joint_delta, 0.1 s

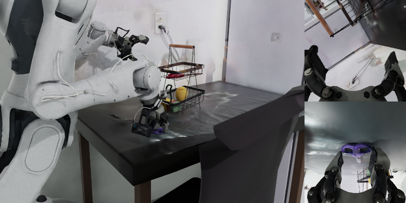R joints -101 -89 88 -119 92 20 -74, 325 -178 12, 39 18 -90, -39 92 2, 54. L joints 86 -95 -97 -129 -139 -30 58, 469 179 269, 85 -38 -37, -14 52 -85, 120. Camera -229 -1022 394, 51 82 -26, 85 -53 0

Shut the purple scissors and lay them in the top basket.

R502499499489504500482483 L500500500500500500500501
